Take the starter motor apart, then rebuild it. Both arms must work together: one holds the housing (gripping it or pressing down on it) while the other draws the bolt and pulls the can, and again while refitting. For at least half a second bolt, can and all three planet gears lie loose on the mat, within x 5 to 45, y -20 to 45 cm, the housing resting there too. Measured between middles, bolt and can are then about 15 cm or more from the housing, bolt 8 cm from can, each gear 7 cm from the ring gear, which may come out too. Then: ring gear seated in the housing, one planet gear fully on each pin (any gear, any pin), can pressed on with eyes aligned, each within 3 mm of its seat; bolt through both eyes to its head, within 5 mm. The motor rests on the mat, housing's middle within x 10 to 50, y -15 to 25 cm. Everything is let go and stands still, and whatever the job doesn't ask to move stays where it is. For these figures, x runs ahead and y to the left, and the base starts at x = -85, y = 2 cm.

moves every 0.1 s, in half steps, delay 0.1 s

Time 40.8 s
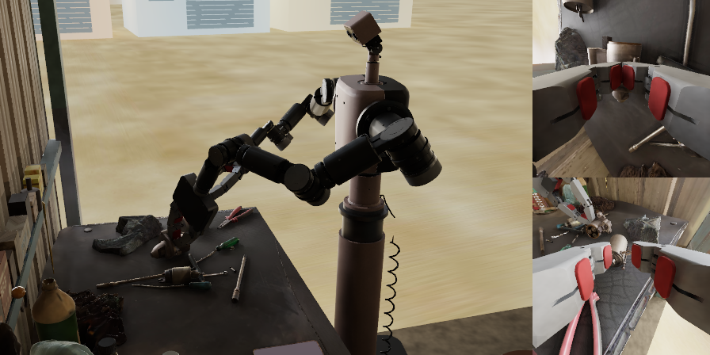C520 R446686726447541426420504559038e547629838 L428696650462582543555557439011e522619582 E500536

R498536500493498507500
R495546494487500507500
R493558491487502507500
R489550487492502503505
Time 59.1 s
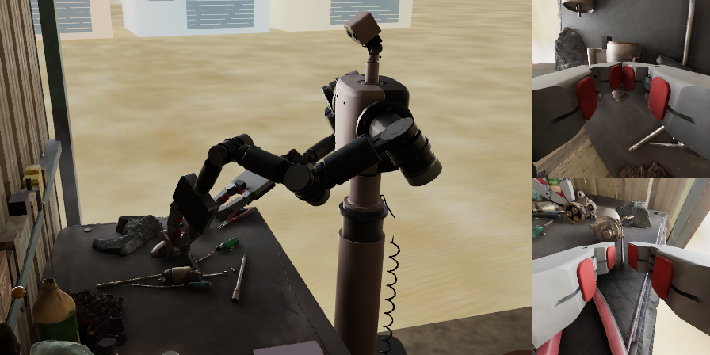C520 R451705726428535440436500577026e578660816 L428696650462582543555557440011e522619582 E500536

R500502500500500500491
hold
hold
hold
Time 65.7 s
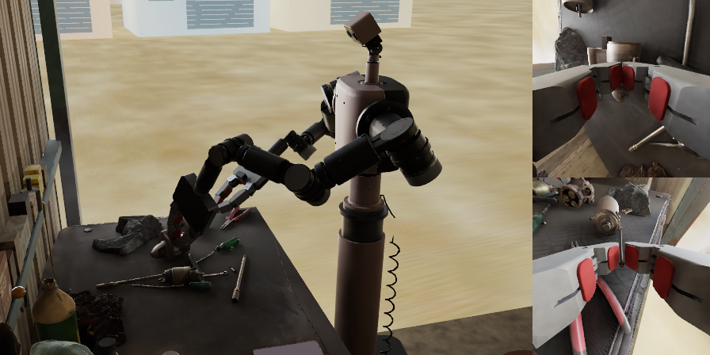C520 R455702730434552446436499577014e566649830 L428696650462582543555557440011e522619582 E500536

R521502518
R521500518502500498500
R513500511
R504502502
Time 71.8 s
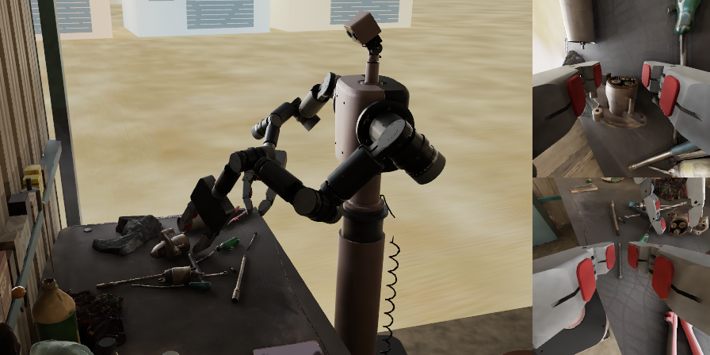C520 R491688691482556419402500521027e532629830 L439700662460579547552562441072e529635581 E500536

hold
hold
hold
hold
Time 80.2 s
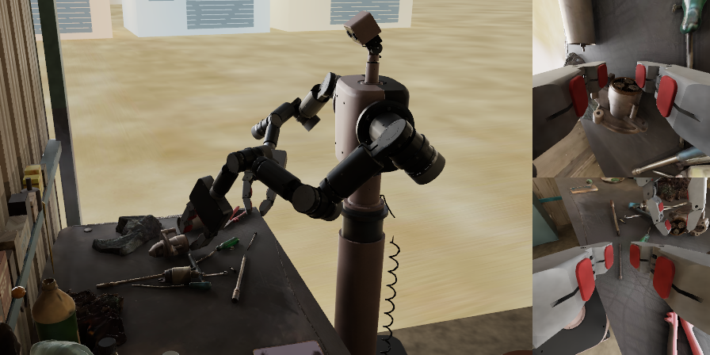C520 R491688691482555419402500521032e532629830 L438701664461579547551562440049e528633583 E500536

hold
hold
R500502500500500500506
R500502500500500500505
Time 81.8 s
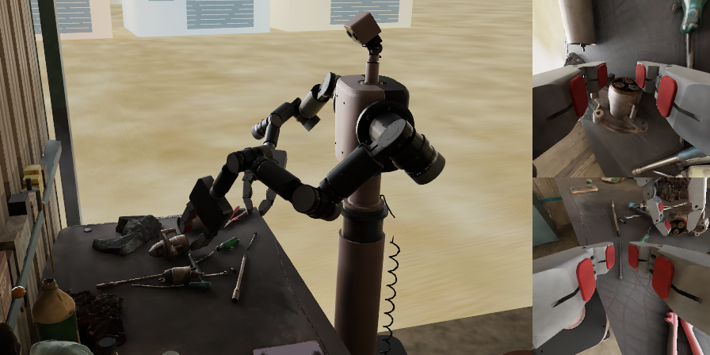C520 R491688691482555419402500521028e532629830 L438701664461579547551562440049e528633583 E500536

hold
hold
hold
hold
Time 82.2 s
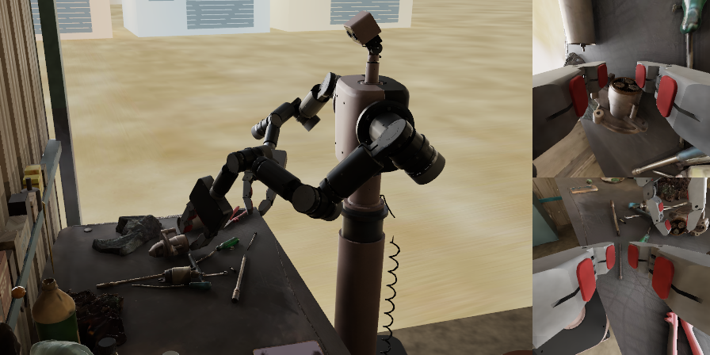C520 R491688691482555419402500521026e532629830 L438701664461579547551562440049e528633583 E500536

R500502500500500500505
R500500500500500500506
hold
hold
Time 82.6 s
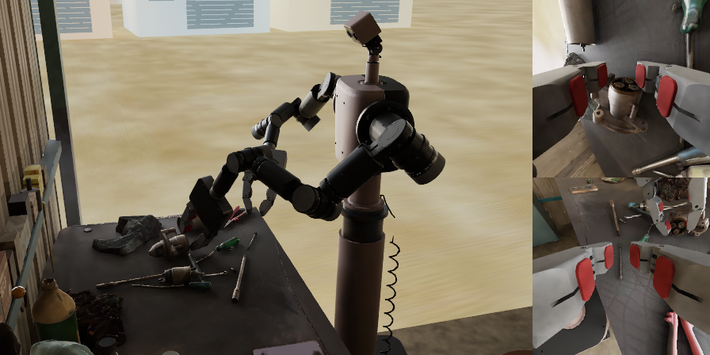C520 R491688691482555419402500521034e532629830 L438701664461579547551562440049e528633583 E500536

hold
L506500505
R500502500500502500506 L509500507
R500502500500502500505 L509502509
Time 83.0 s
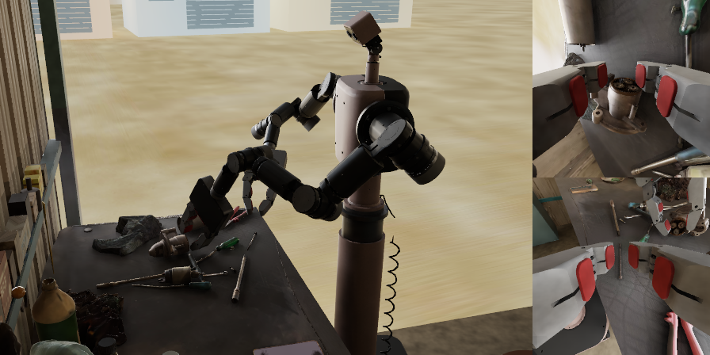C520 R491688691482555419402500521029e532629830 L438701664461579547551561440049e528633583 E500536

L507500509
L509500507
L509500507
L505502506500500500518
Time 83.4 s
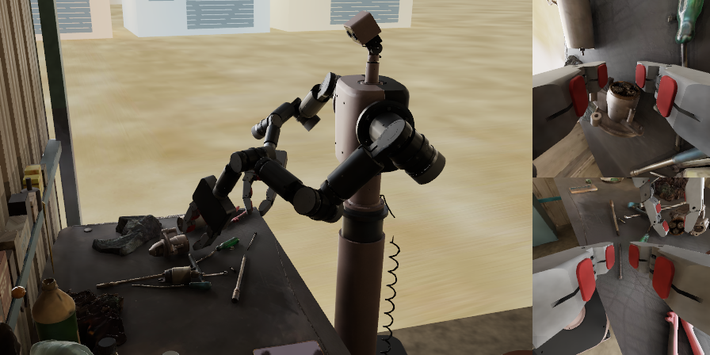C520 R491688691482555419402500522028e532629830 L441701665461579547551561440049e528635583 E500536

L502502502500500500518
R500500500500500500506 L500500500500500500505
R500500500500500500506
hold
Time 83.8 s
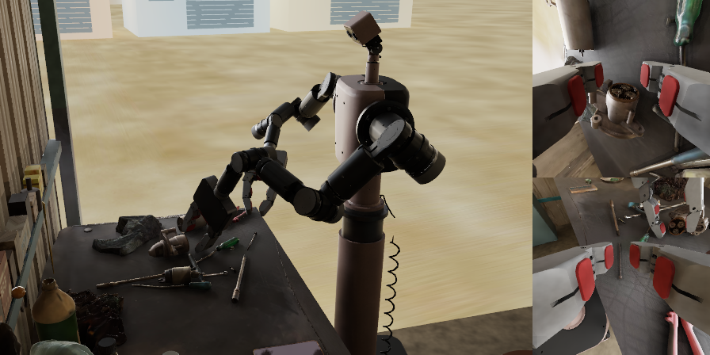C520 R491688691482556419402500522033e532629830 L441701665461579547551561440067e529635583 E500536

hold
hold
hold
R500500500500500500505
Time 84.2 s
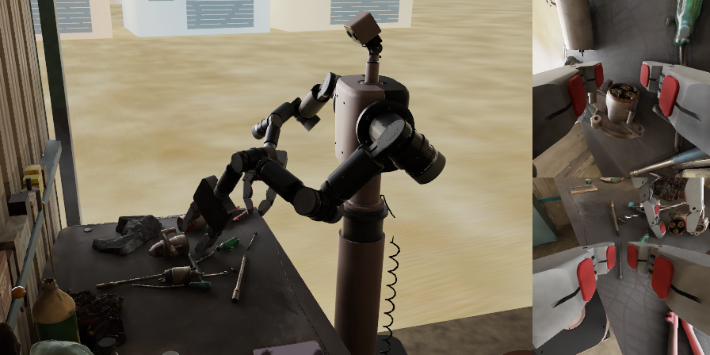C520 R491688691482556419402500522025e532629830 L441701665461579547551561440067e529635583 E500536

R500500502500500500506
hold
hold
hold
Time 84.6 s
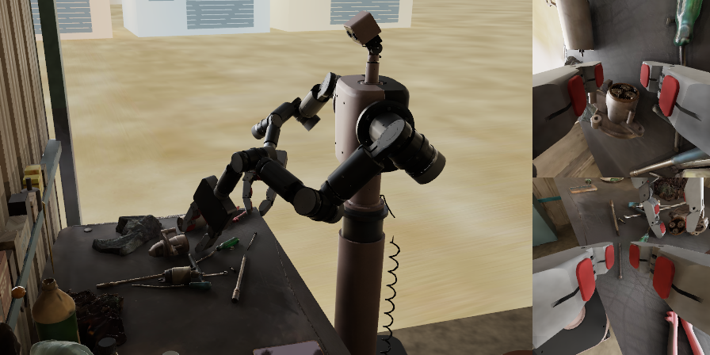C520 R491688691482556419402500522029e532629830 L441701665461579547551561440067e529635583 E500536

hold
R500500500500500500505
R500502500500500500506
hold
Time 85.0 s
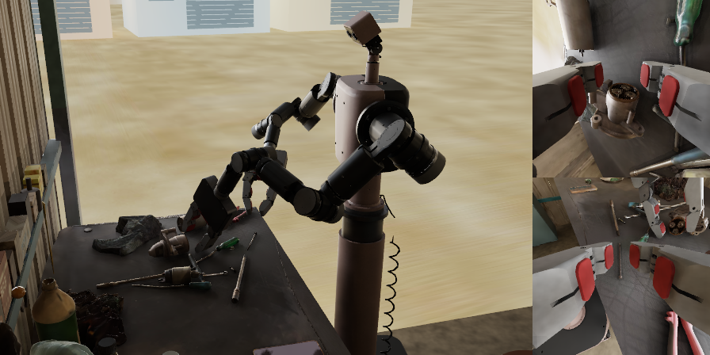C520 R491688691482556419402500522033e532629830 L441701665461579547551561440067e529635583 E500536

hold
hold
hold
hold
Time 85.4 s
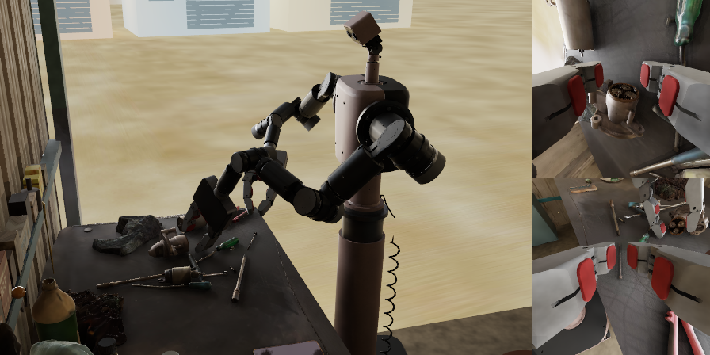C520 R491688691482556419402500522025e532629830 L441701665461579547551561440067e529635583 E500536

R498500500500500500506
hold
hold
hold
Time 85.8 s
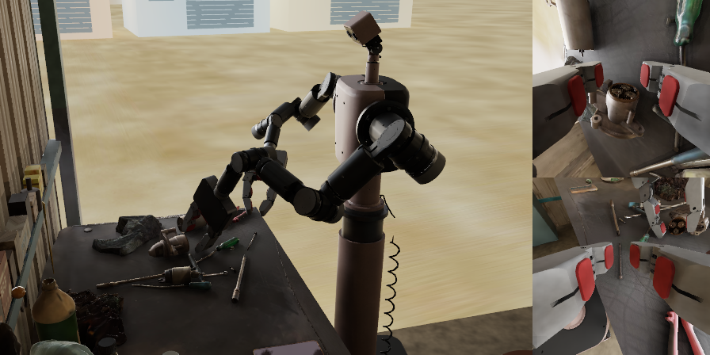C520 R491688691482556419402500522031e532629830 L441701665461579547551561440067e529635583 E500536

hold
hold
R500500500500500500506
R500500500500500500505
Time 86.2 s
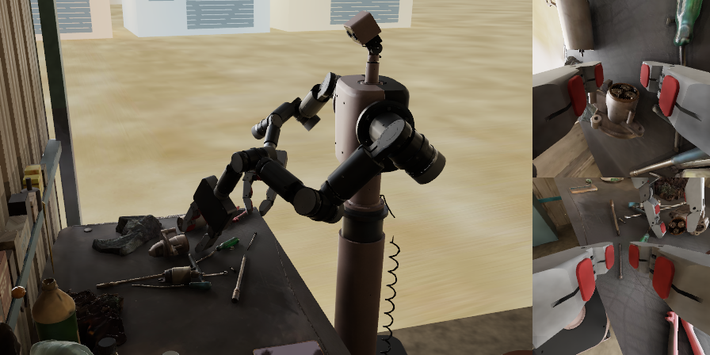C520 R491688691482556419402500522032e532629830 L441701665461579547551561440067e529635583 E500536

hold
hold
hold
hold
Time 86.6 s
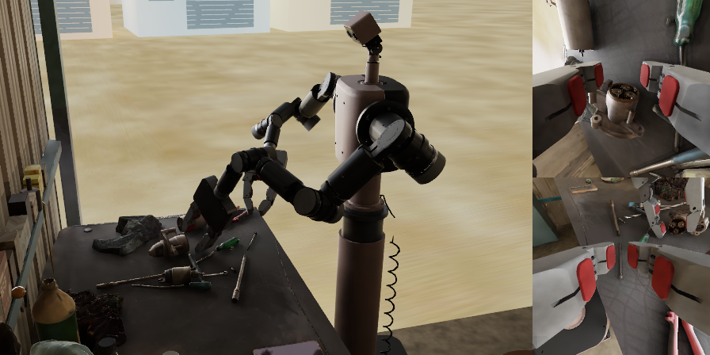C520 R491688691482556419402500522026e532629830 L441701665461579547551561440067e529635583 E500536

R502500500500500500506
R500500500500500500505
hold
hold
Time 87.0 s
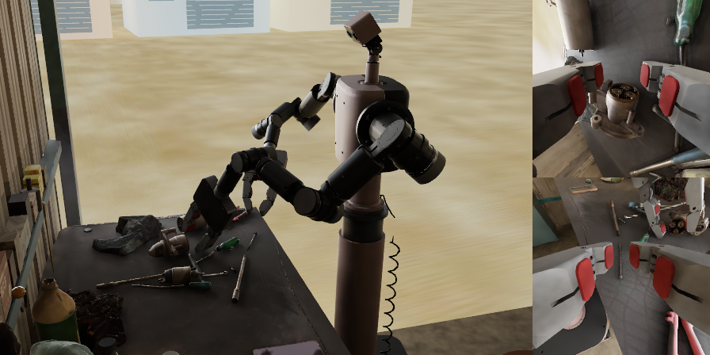C520 R491688691482556419402500522031e532629830 L441701665461579547551561440067e529635583 E500536

hold
hold
R500502500500500500506
R500502500500500500506
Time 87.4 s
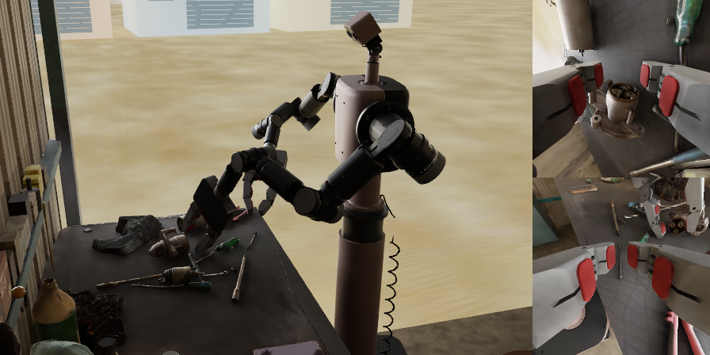C520 R491688691482556419402500522029e532629830 L441701665461579547551561440067e529635583 E500536

hold
hold
hold
hold
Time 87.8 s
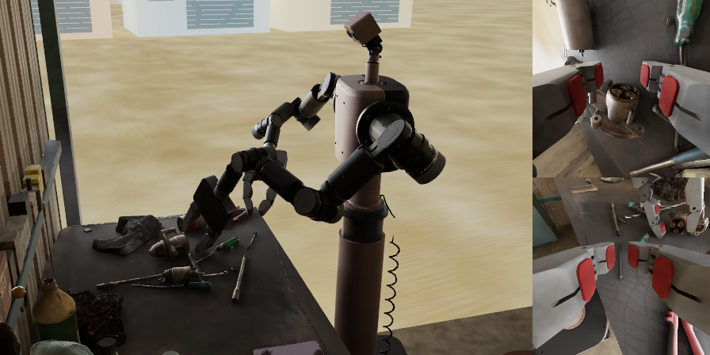C520 R491688691482556419402500522027e532629830 L441701665461579547551561440067e529635583 E500536

R500500500500500500506
R502500500500500500506
hold
hold
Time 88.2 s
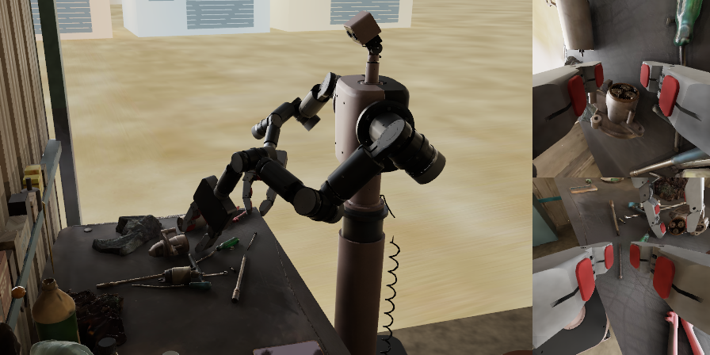C520 R491688691482556419402500522032e532629830 L441701665461579547551561440067e529635583 E500536

hold
hold
R500500500500500500506
R500500500500500500505
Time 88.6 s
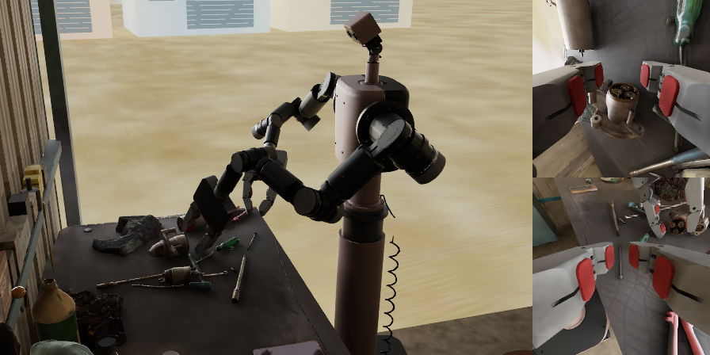C520 R491688691482556419402500522032e532629830 L441701665461579547551561440067e529635583 E500536

hold
hold
hold
hold
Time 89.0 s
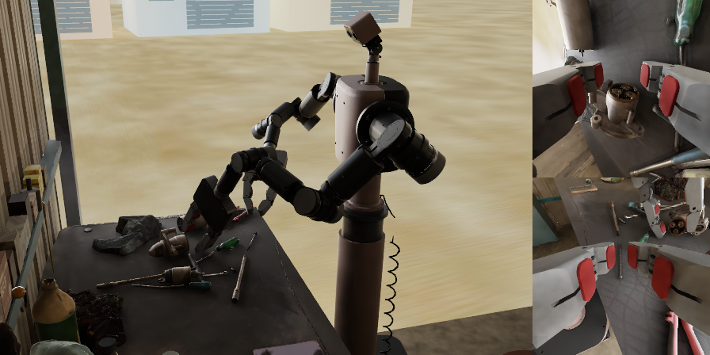C520 R491688691482556419402500522026e532629830 L441701665461579547551561440067e529635583 E500536

R500500500500500500507
R500500500500500500505
hold
hold
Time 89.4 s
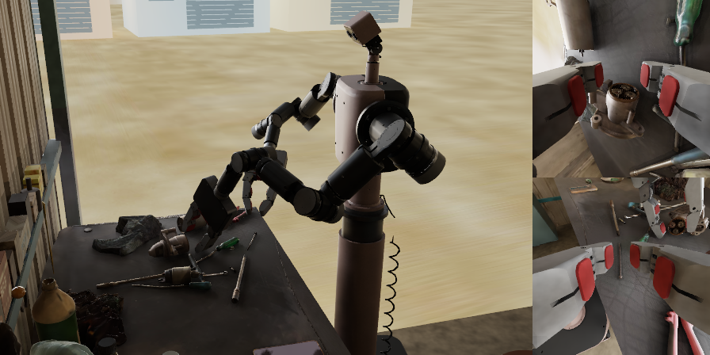C520 R491688691482556419402500522031e532629830 L441701665461579547551561440067e529635583 E500536

hold
hold
R500502500500500500506
hold
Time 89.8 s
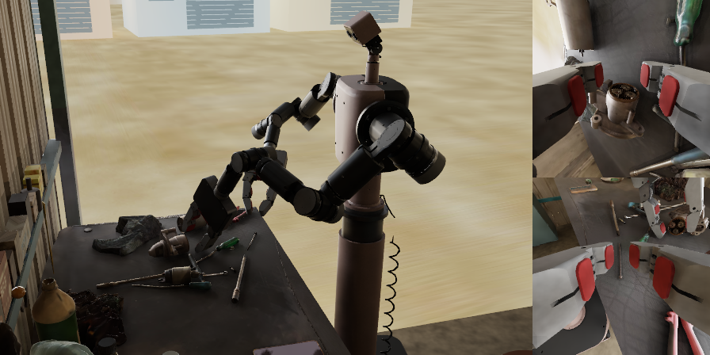C520 R491688691482556419402500522033e532629830 L441701665461579547551561440067e529635583 E500536

hold
hold
hold
hold
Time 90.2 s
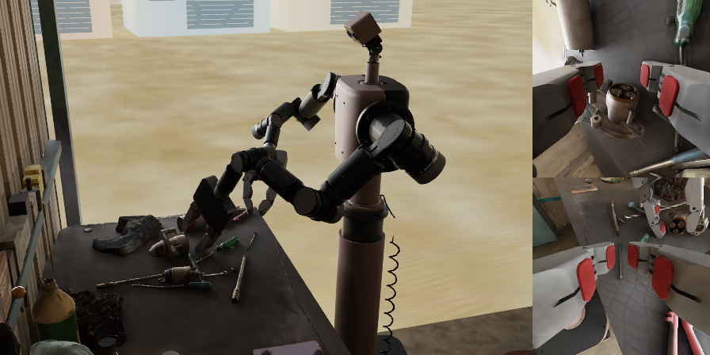C520 R491688691482556419402500522027e532629830 L441701665461579547551561440067e529635583 E500536

R500500500500500500506
R500500500500500500506
hold
hold
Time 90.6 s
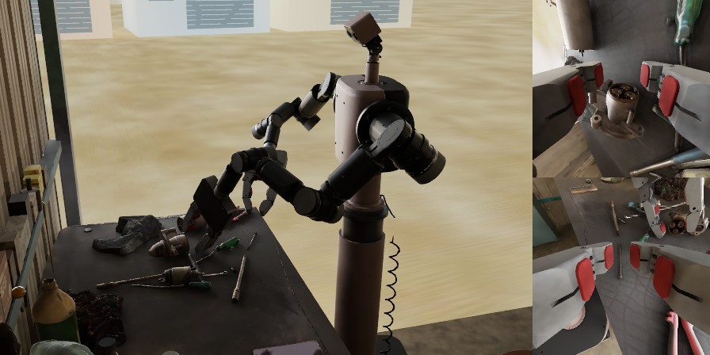C520 R491688691482556419402500522032e532629830 L441701665461579547551561440067e529635583 E500536

hold
hold
R500500500500500500506
R500500500500500500505
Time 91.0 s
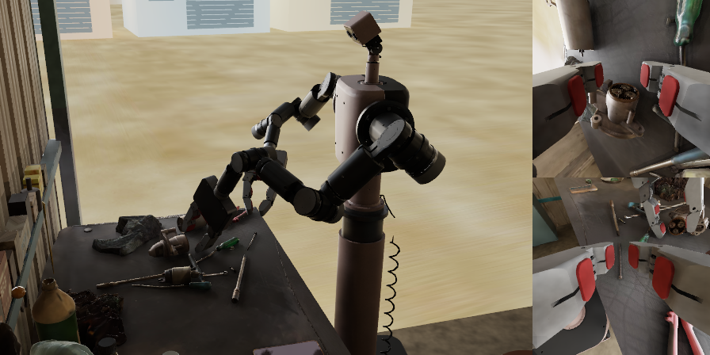C520 R491688691482555419402500522029e532629830 L441701665461579547551561440067e529635583 E500536

hold
hold
hold
hold
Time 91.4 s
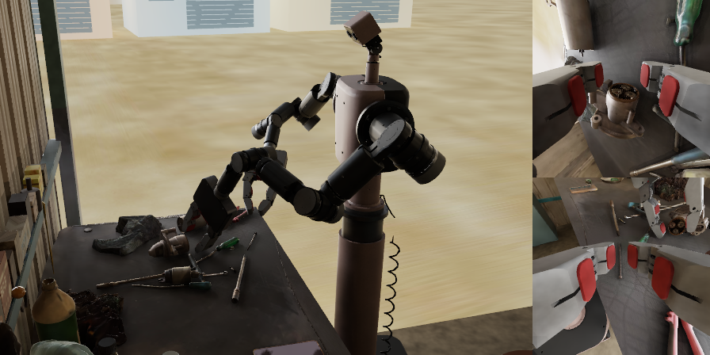C520 R491688691482556419402500522026e532629830 L441701665461579547551561440067e529635583 E500536

R500500500500500500507
R500500500500500500506
hold
hold
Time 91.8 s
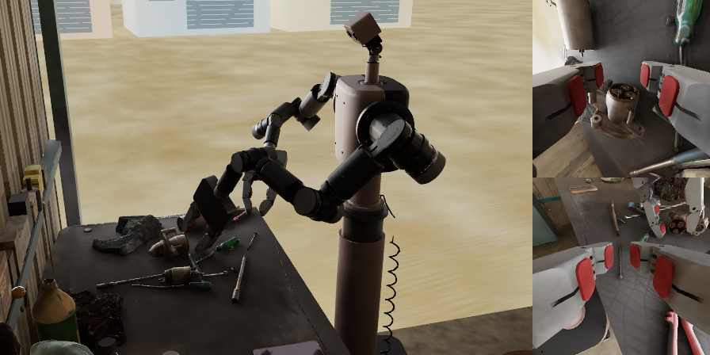C520 R491688691482556419402500522032e532629830 L441701665461579547551561440067e529635583 E500536

hold
hold
R500500500500500500507
hold
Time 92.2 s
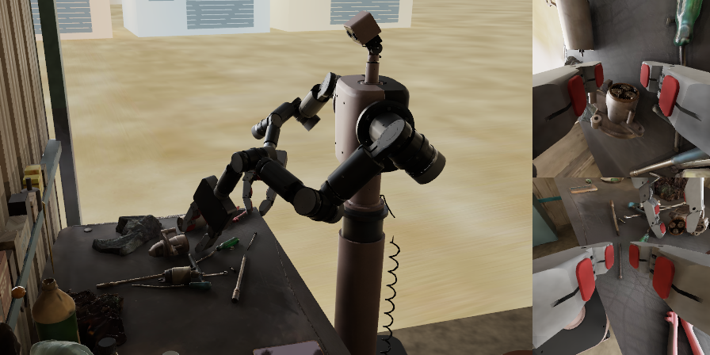C520 R491688691482556419402500522032e532629830 L441701665461579547551561440067e529635583 E500536

hold
hold
hold
hold
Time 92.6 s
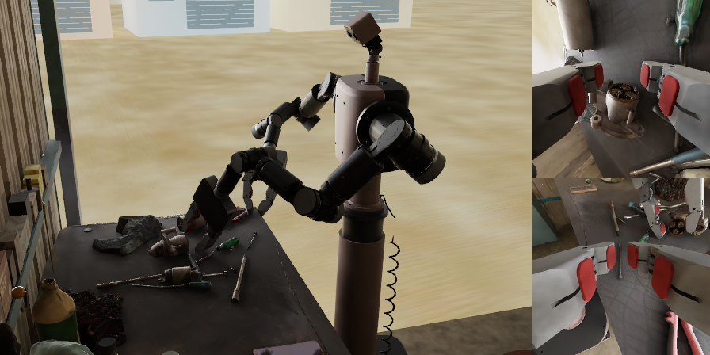C520 R491688691482556419402500522025e532629830 L441701665461579547551561440067e529635583 E500536

R500502500500500500506
hold
hold
hold
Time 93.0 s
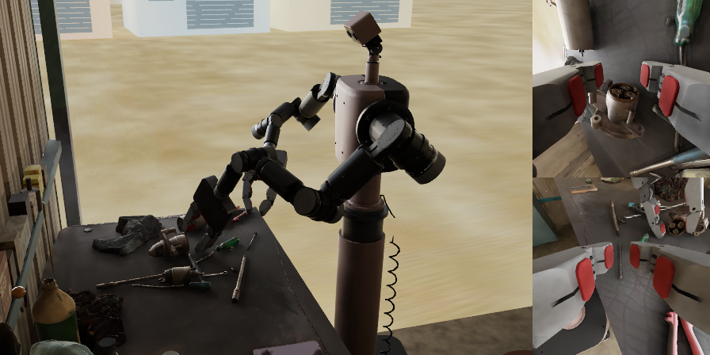C520 R491688691482555419402500522033e532629830 L441701665461579547551561440067e529635583 E500536

hold
hold
hold
R500500500500500500506
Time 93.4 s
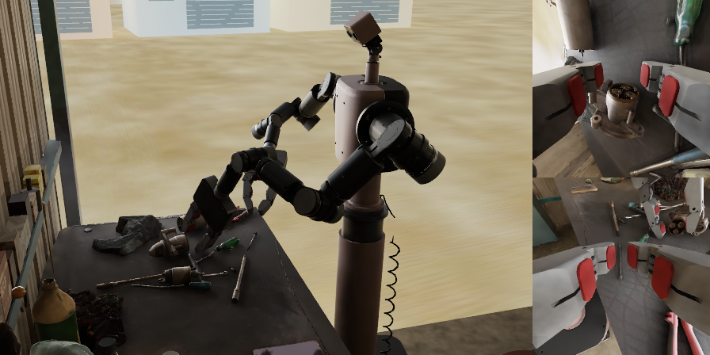C520 R491688691482555419402500522028e532629830 L441701665461579547551561440067e529635583 E500536

R500500500500500500505
hold
hold
hold
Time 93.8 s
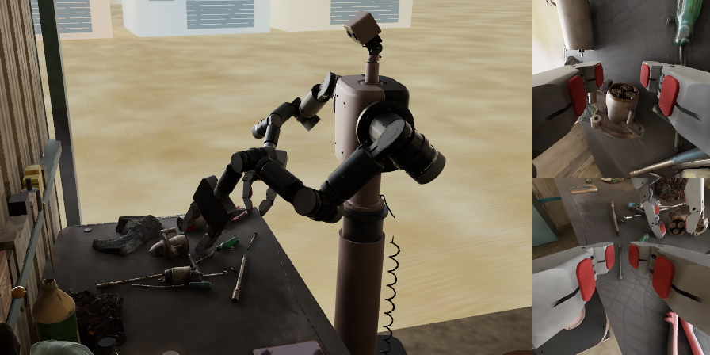C520 R491688691482555419402500522028e532629830 L441701665461579547551561440067e529635583 E500536

hold
R500500500500500500506
R500500500500500500505
hold
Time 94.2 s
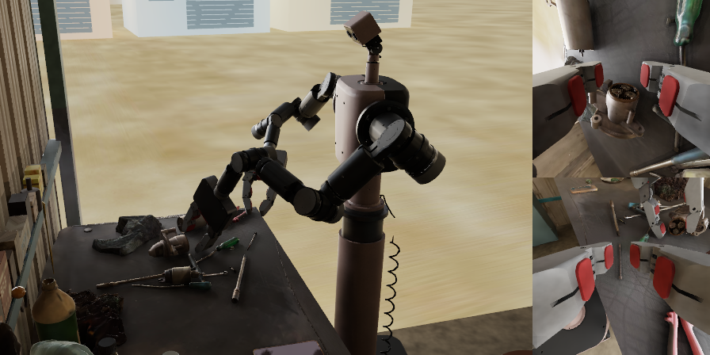C520 R491688691482555419402500522033e532629830 L441701665461579547551561440067e529635583 E500536

hold
hold
hold
R500500500500500500505
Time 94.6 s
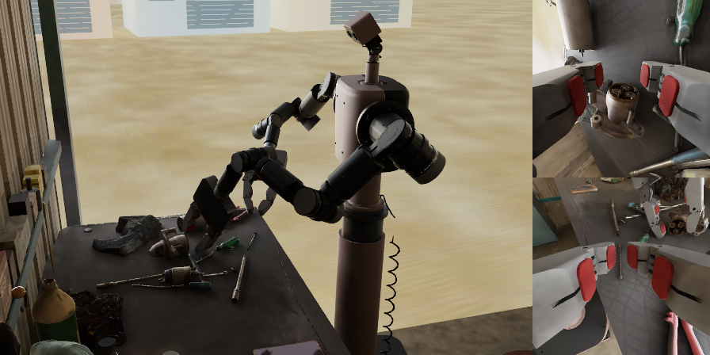C520 R491688691482555419402500521025e532629830 L441701665461579547551561440067e529635583 E500536

R500500502500500500506
hold
hold
hold
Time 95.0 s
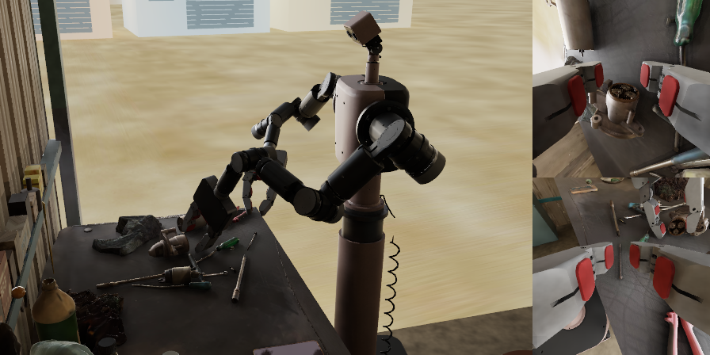C520 R491688691482555419402500521032e532629830 L441701665461579547551561440067e529635583 E500536

hold
hold
R500500500500500500506
R500500500500500500506
